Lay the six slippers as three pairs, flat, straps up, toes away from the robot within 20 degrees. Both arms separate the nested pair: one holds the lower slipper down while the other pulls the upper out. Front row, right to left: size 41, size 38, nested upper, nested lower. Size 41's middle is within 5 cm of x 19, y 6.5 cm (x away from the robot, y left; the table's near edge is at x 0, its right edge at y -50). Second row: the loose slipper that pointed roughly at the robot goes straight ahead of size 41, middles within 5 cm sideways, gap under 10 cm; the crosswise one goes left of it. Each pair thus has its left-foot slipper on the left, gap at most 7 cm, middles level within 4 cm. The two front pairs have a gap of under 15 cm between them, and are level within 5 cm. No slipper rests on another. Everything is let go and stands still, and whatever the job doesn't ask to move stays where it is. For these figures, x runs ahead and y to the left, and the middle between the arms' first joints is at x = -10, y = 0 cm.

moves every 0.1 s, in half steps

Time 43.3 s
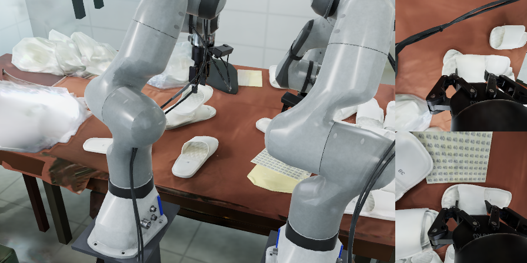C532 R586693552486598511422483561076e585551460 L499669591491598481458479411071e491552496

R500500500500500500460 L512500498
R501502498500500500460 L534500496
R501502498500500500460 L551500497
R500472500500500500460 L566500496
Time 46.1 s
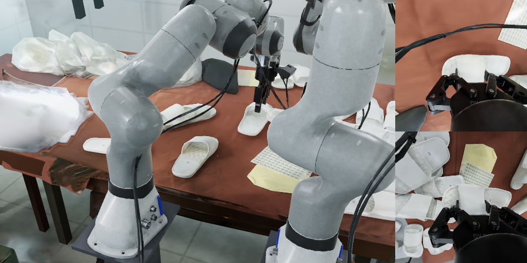C532 R593661522483598505406483529072e567531426 L559687585491598482458480411071e512576499

L504518500
L504520500
L502516501
L502514501
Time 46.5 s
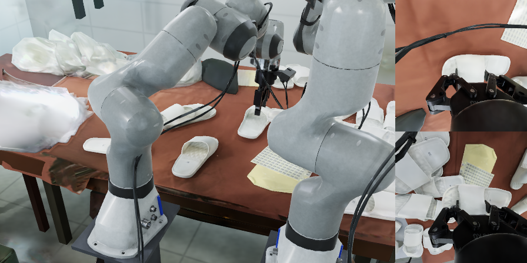C532 R593661522483598505406483529072e567531426 L559691585491598482459479411071e512578500

L504514501
L504510501
L504504501
hold
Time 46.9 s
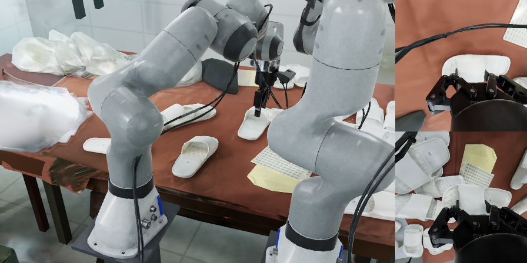C532 R593661522483598505406483529072e567531426 L559692585491598482459480411071e512578500

hold
hold
hold
hold
hold
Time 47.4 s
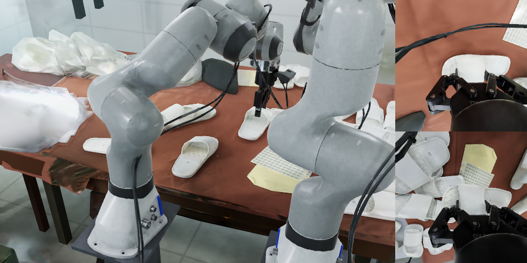C532 R593661522483598505406483529072e567531426 L559692585491598481458479411071e512579501

R491500501500494500490 L500500500500498500517
R485500500500488500490 L500500500500498500517
R474500500500484500490 L500498500500500500517
R468500498500480500490 L500496500500500500511
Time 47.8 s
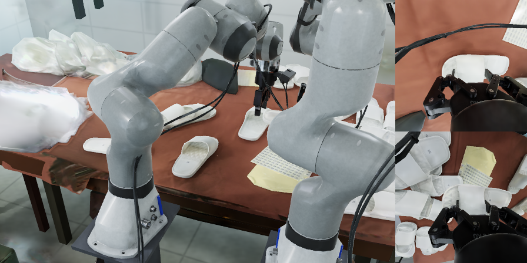C532 R589661522483598504403482519072e566531426 L559692585492598481459479411087e512578500

R464500498500476500490 L498482499
R464500498500476500490 L498470499
R464500498500476500490 L487452495501502503500
R464500498500476500490 L476448490501506503500
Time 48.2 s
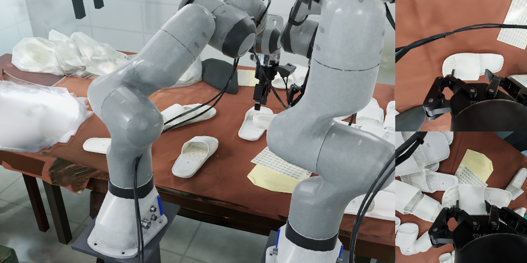C532 R582661522482598501402482503072e565531426 L559686585491598481458479412088e511576500

R464500498500476500490 L456460480502512501500
R464500498500476500490 L441476476502516501500
R464500498500476500490 L435490474502518501500
R464500498499476497490 L440492474503518499500
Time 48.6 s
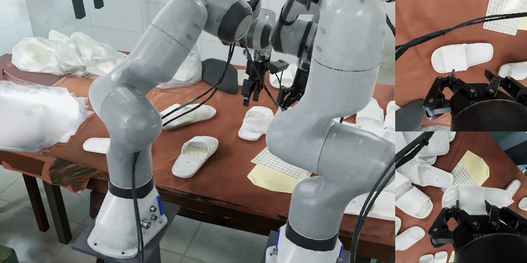C532 R573661521482598497403482483072e563531426 L547679580489598483447480418088e506563494

R466500499499476497490 L440492474503518499500
R466500499500476500490 L434494471502520501500
R466498499500476500490 L436496472502520501500
R463500500500476500490 L438498473503518499500
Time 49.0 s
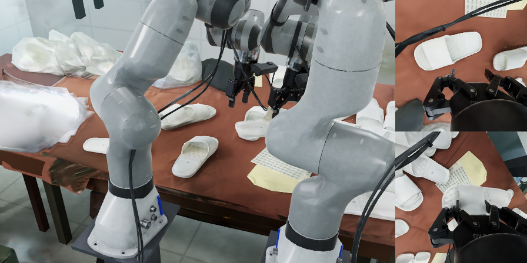C532 R565661521483598494408482465072e562531426 L534678575487598485435480426088e501554489

R461500501500474500490 L437500475503518499500
R466500499500476500490 L435498474502518501500
R468502500498476499490 L438498473502518501500
R465502501498476499490 L438500473503518499500
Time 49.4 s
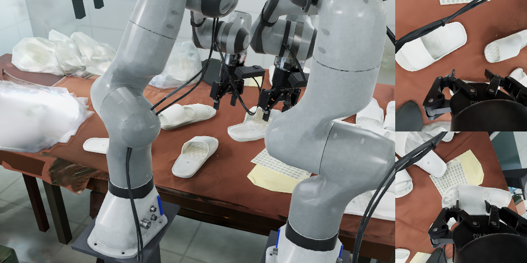C532 R557661520485598491416482448072e561531426 L521678570486598487426481436088e494547485

R462504502500476500490 L438500473503520499500
R465504501500476500490 L438500473502520501500
R465508501501476498490 L440500474502518501500
R464508503501474498490 L438500473501518498500
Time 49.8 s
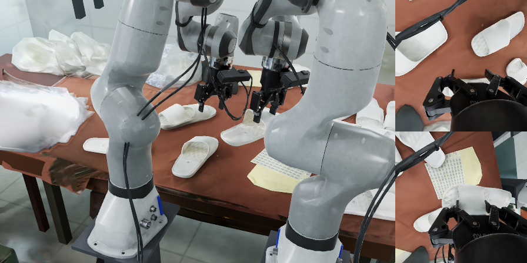C532 R550661520486598489426482435072e560531427 L510678565484598490418481446088e488542482

R464510503500476500490 L438500473501518498500
R464512503500476500490 L438500473503518499500
R464516503500476500490 L438500473503520499500
R464518503500476500490 L438502473501520498500
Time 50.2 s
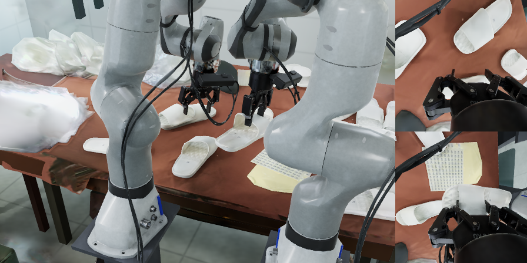C532 R542664520489598486441482421072e560532430 L496678559484598493410482459088e478537478

R464522503500476500490 L437500475500518500500
R464524503501476498490 L439500475502518501500
R466530504501478498490 L440500472503520499500
R471532503500480500490 L438500471501520498500
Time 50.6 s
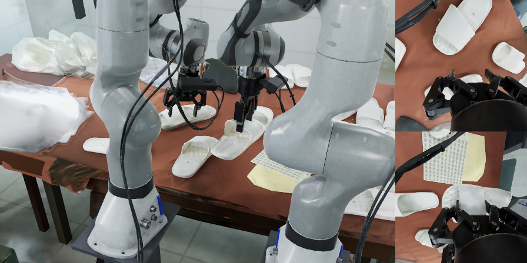C532 R534669519492598484456482412072e561533435 L483678554483598495405482473088e468533474

R474536505500482500490 L436500472501518498500
R476538506500484500490 L440500474501518498500
R479542504501486498490 L442502472501520498500
R485544505501490498490 L440502472501520498500
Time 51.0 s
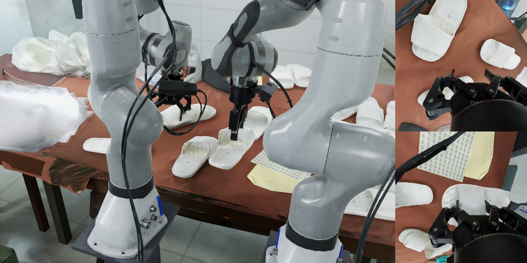C532 R530675519493598483466482408072e563536442 L471678550483599497403483485088e459531471

R491546505501494498490 L440500474503518499500
R492546503500494500490 L440500472501518498500
R494542504 L440500472501520498500
R498538506 L442502472501520498500
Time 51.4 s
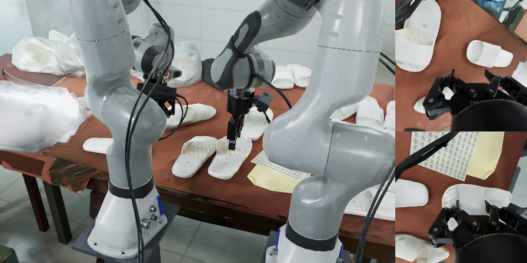C532 R528685519494598483470482406072e565540450 L456678544483599500401483501088e447530464

R500530504 L442502472501518498500
R499526504 L448502475501518498500
R499516504 L468500483501512498500
R499512504 L478502485501508498500
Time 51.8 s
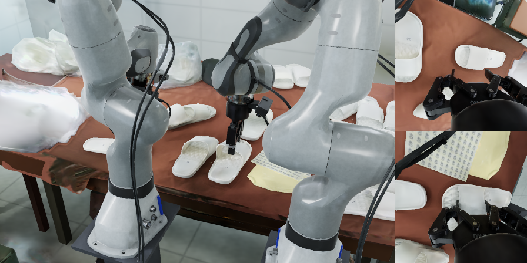C532 R528689519494598483470482406072e565542453 L447677540484599502402484510088e440531458

R501510503 L476502486500510500500
R499512502 L472502484501510498500
R499512502 L480500485501508496500
R499508504 L491502490
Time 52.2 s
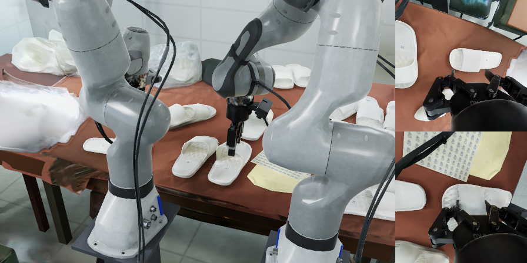C532 R528691519494598483470482406072e566542454 L442677538485599503403485516088e437531454

R500506504 L492502493500504500500
R500508504 L491502494
R499510502 L489502491500504500500
R499510502 L490502492501506498500
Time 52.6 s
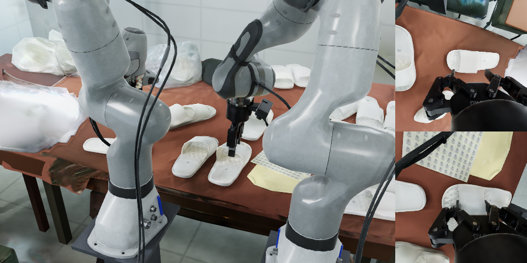C532 R528691519494598483470482406072e566543455 L439678537484599503403484519088e436531453

R499508502 L491502490
R499506502 L492502493501504498500e481506488
R499506502 L500502496e484504491
R499504502 L506502496
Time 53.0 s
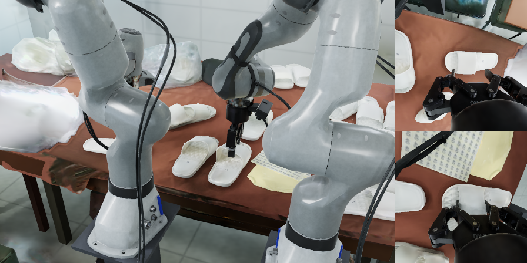C532 R528692519494598483470482406072e566543455 L437678536485599504404485521088e433532451

R501504503 L505502498
R499504502 L505502498
L503502497
L503502497
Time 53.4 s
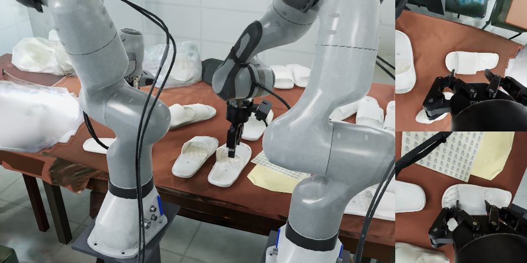C532 R528692520494598483470482406072e566543456 L437678536485599503404485522088e433532451

hold
hold
hold
R500498500500500500516 L498516499
R500498500500500500516 L496530500
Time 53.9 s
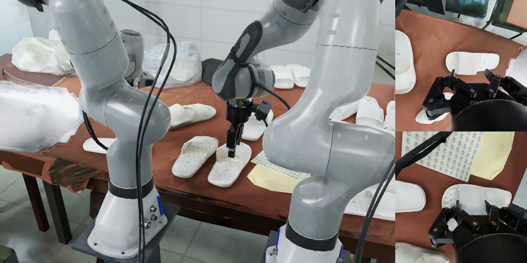C532 R528692520494598483470482406075e566543455 L437680535485599504403485521088e435532454

R500496500500500500516 L493548501
R500496500500500500510 L494554504
R501480498 L491548505
R499466497 L494536504
